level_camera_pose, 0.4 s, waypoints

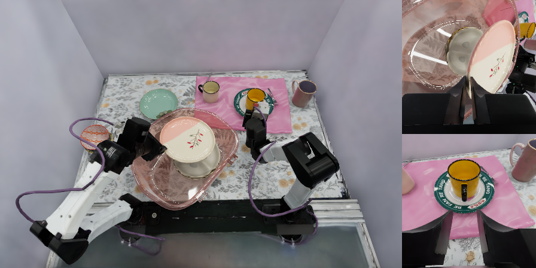R 220 850 594, 21 15 97, 98 -1 -21, 42. L -159 736 377, 21 77 61, 70 -55 45, 6. Camera 952, -2 86 51, 100 3 0
R555712398521515597598499479042 L460684344521577561570445545006

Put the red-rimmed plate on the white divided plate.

L472702342494581559562457566000
